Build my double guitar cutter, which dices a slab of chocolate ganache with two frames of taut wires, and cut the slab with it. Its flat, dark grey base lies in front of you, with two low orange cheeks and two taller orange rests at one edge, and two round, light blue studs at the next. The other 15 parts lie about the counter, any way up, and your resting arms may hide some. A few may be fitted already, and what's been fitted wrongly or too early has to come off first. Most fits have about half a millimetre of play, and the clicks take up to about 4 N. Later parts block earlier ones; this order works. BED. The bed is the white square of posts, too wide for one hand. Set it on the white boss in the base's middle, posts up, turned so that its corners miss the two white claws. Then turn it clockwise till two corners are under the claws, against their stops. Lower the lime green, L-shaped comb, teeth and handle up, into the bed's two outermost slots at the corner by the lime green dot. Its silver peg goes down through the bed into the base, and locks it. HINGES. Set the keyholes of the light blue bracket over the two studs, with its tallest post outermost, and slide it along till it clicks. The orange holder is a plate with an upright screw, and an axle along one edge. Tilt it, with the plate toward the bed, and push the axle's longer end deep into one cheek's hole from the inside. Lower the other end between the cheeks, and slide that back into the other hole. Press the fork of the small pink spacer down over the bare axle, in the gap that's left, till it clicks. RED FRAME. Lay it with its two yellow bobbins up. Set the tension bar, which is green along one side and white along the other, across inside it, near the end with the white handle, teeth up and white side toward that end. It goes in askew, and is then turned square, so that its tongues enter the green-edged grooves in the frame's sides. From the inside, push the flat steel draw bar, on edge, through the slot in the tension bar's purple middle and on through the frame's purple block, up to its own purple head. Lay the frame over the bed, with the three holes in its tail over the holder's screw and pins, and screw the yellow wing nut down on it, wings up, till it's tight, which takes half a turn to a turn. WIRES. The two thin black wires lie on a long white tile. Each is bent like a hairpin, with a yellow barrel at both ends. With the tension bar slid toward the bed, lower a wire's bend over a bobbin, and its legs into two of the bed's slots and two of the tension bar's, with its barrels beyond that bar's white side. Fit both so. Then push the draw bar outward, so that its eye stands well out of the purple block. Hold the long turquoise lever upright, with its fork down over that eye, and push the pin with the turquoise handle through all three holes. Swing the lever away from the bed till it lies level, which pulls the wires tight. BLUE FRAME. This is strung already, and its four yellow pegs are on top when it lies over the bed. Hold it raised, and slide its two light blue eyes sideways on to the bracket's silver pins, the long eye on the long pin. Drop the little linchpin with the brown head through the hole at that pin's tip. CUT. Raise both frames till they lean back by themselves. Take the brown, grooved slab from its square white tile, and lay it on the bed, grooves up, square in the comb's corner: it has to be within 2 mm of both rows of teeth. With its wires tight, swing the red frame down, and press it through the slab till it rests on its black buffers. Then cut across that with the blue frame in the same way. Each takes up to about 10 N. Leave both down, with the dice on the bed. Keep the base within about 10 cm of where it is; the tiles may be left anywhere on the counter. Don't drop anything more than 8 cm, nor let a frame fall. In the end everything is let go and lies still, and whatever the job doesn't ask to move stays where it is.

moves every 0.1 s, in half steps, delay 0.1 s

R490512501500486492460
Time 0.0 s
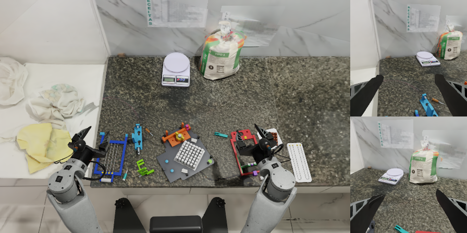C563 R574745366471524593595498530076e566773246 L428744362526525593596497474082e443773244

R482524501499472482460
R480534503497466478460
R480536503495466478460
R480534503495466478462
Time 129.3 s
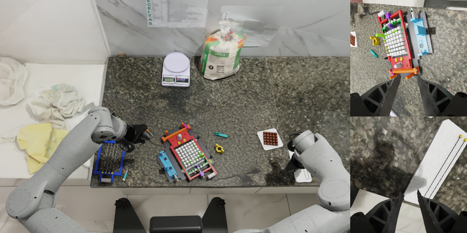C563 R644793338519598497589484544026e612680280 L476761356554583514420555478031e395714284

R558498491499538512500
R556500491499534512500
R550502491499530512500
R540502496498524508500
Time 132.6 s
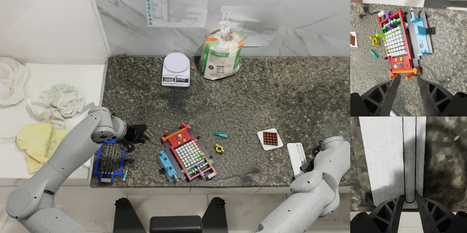C563 R660809334500600491600500504016e609707291 L476761356554583514420555478031e395714284

R500502496
R500502496
R500502496
R500502496
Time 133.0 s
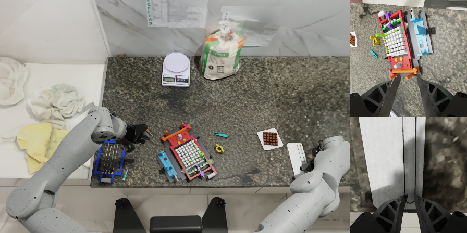C563 R660809334500600491600500504016e609705291 L476761356554583514420555478031e395714284

R500502496
R500472496
R500442496
R500406504
R498388504
R479396511504486498500
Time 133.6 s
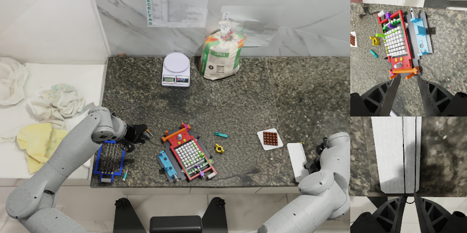C563 R659791333501599490600499507016e611691286 L476761356554583514420555478031e395714284

R463410516504474496500
R445446519504466496500
R445470521506462492500
R439490516504460494500e483448489
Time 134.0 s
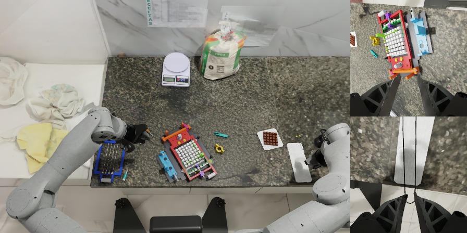C563 R651782336508599493596494527016e610679282 L476761356554583514420555478031e395714284

R439494518504460494500e480454497
R445496513502462492500
R443498513502462492500
R443496515502460492500
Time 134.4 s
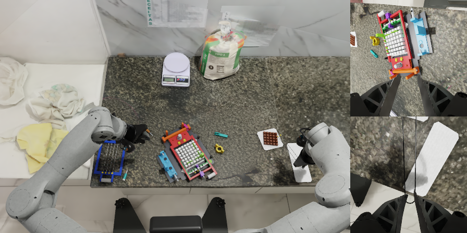C563 R640782340514599498584489553016e607671280 L476761356554583514420555478031e395714284

R441496516502460492500
R443496515502462492500
R443498515504462494500
R441496518504460494500
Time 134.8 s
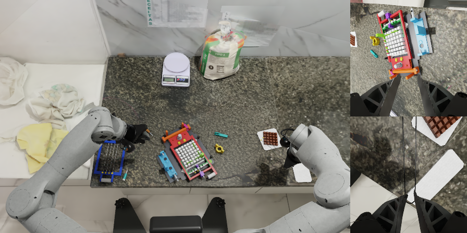C563 R627782343520598505562483576016e604665280 L476761356554583514420555478031e395714284

R441496518502460492500
R441496520504460492500
R441498518504460494500
R441498516502460496500
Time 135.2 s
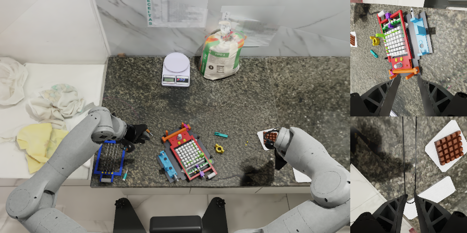C563 R615782346522597513537479591016e600662282 L476761356554583514420555478031e395714284

R443496517502460496500
R445496519502462496500
R443496517502460496500
R443498517502460496500
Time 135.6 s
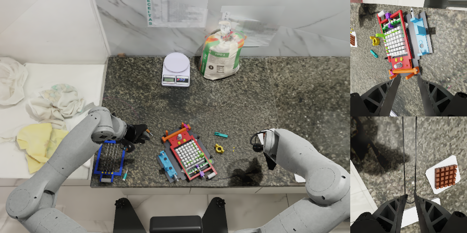C563 R605781350521596519513478597016e597659283 L476761356554583514420555478031e395714284

R443498515502460498500
R443498517500460498500
R445498515500460498500e471488516
R445498517502460498500
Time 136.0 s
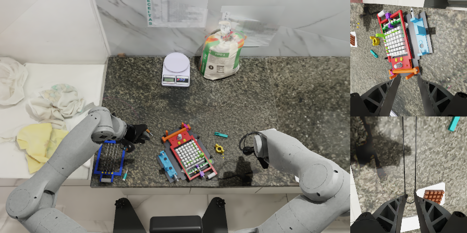C563 R593781353516595525484477596016e593657286 L476761356554583514420555478031e395714284

R447500515502460498500
R445500515500460498500
R443498515500462498500
R443496517502462498500
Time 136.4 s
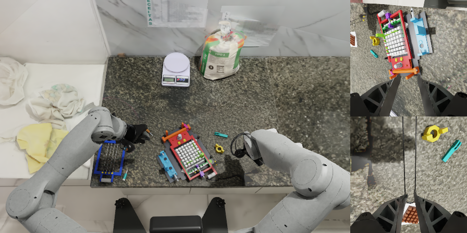C563 R582782356509595529457478587016e588656289 L476761356554583514420555478031e395714284

R443498517502460498500
R445498517500460498500
R445498517500460498500
R445496521502460496500
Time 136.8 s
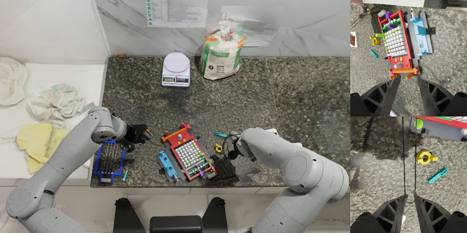C563 R571782358502595530433478571016e583656292 L476761356554583514420555478031e395714284

R443498519500460496500
R443498521500462496500
R443496521500462496500
R441496522498460494500
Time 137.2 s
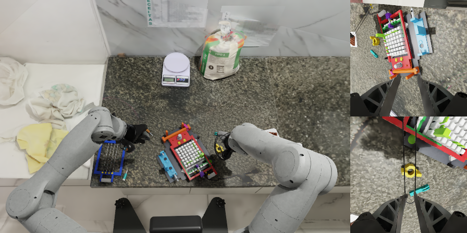C563 R559782361496596529415481550016e577656296 L476761356554583514420555478031e395714284

R441496522498462492500
R441496522498462492500
R441496522496460494500
R441496524496462494500
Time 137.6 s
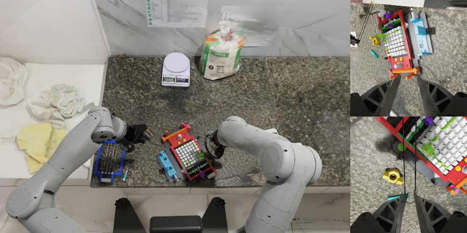C563 R547782364493597523404487524016e570658300 L476761356554583514420555478031e395714284

R441496524498462492500
R439498522498462492500
R439498522496462492500
R439496522496462492500
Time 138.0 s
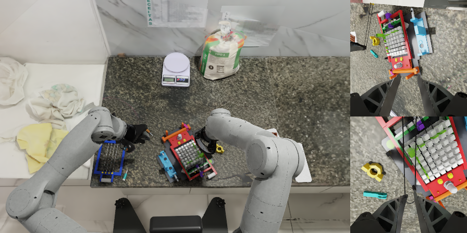C563 R536782367493598517400493497016e562661304 L476761356554583514420555478031e395714284

R439496524498462494500
R439498524498462494500
R441498522496462492500
R439506522496460492500
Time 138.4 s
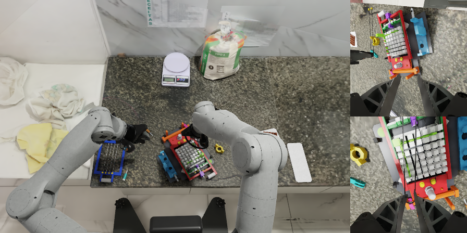C563 R524782371494599512405498469016e554666308 L476761356554583514420555478031e395714284

R437514524498462494500
R459532514498478498500
R481538509500492500500e471530512
R494538506500496500500e476522507
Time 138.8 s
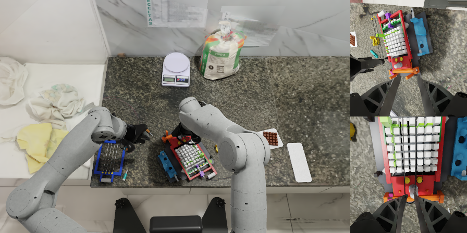C563 R515789373494600508412499452016e547673312 L476761356554583514420555478031e395714284

R498530506
R500524506502498498500
R500518506
R502514506
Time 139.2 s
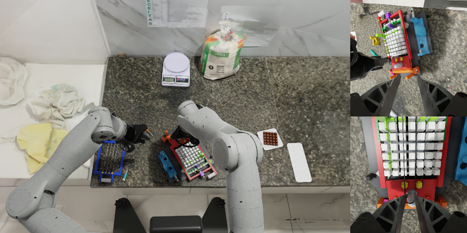C563 R514793373495600508413499451016e545676313 L476761356554583514420555478031e395714284

R502510508
R502510506
R502510506
R502510506
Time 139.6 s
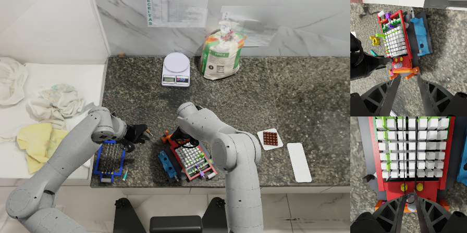C563 R515796373495600508413499451016e545678314 L476761356554583514420555478031e395714284

R502506508
R502502508
R502498506e490496497
R502498506e490496497
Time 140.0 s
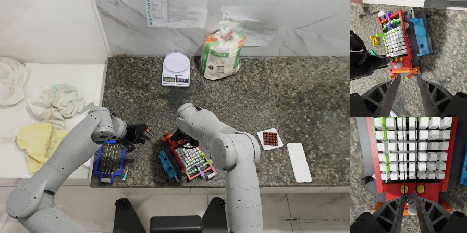C563 R515798373495600508413500451016e544679314 L476761356554583514420555478031e395714284

R502496506
R502496506
R500496506
R500496504
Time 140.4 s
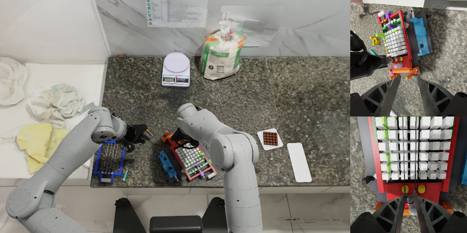C563 R515797373495600509413500451016e544679314 L476761356554583514420555478031e395714284

hold
hold
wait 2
R506504502
R512506505
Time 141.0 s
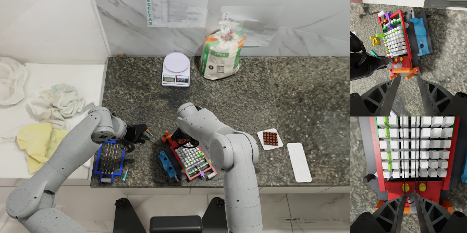C563 R515797374495599509413500451016e544679314 L476761356554583514420555478031e395714284

R510514505
R504518504
R502520502
R502518502
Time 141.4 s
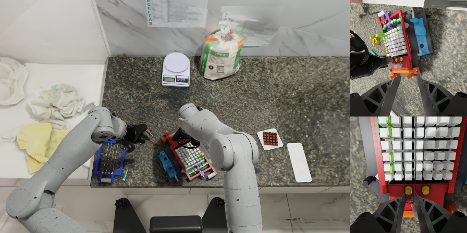C563 R516800374495600509413500451016e544681315 L476761356554583514420555478031e395714284

R502516502
R502514502
R502512502
R500512502
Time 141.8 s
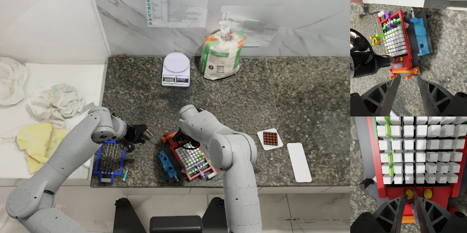C563 R516803374495600509413500451016e544683316 L476761356554583514420555478031e395714284

R500510500
R502506500
hold
hold
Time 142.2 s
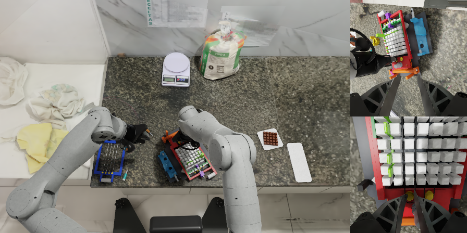C563 R516804375495599509413500451016e544684316 L476761356554583514420555478031e395714284

hold
R500502500500500500505
R500502500500500500505
hold
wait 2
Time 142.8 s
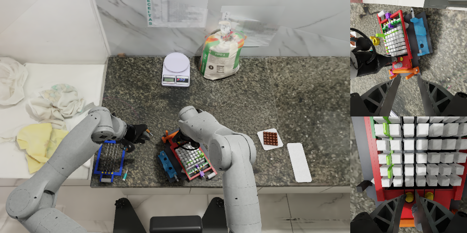C563 R516804374495599509413500451020e544682315 L476761356554583514420555478031e395714284

hold
R506468498500496500500
R512438495500494500500
R530440492500480498527
R547460487498466498527
R557480485496464498516
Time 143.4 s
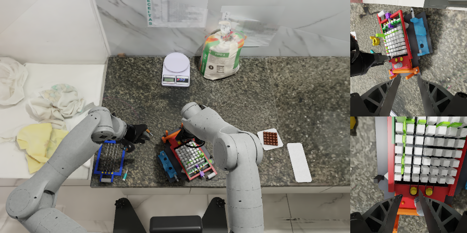C563 R522794373495600508422501438044e547676313 L476761356554583514420555478031e395714284

R559486488498464496500
R557494487498464496500
R557496487496464496500
R559498486496464496500
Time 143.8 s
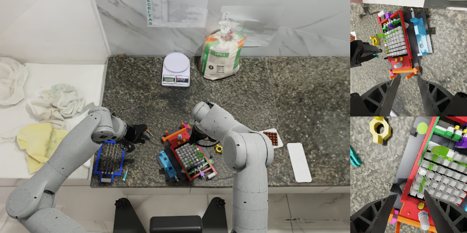C563 R534793371496600505442502419046e552672312 L476761356554583514420555478031e395714284

R559500488498464496500
R559502486498464496500
R559502484496464496500
R555506487496466496500
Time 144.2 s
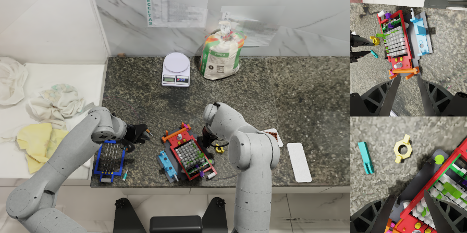C563 R545793369498600502467501406046e555671312 L476761356554583514420555478031e395714284

R549508489498472496500
R537510490498478498500
R529512490498484498500
R526512492498486498500
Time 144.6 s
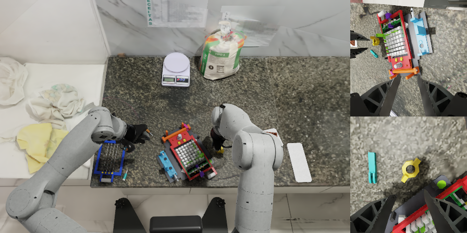C563 R553795367499600501484501401046e557672312 L476761356554583514420555478031e395714284

R520510493498488498500
R516510493498492498500
R514508495498494500500
R514506497500494500500
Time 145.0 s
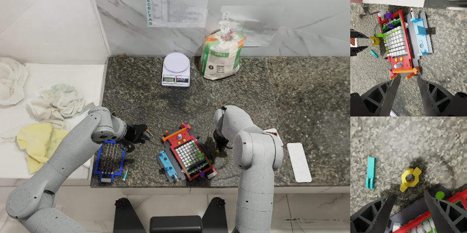C563 R556797366500600500492500400046e558672312 L476761356554583514420555478031e395714284

R514506497500494498500
R512506495498494498500
R510506495498494500500
R506502500
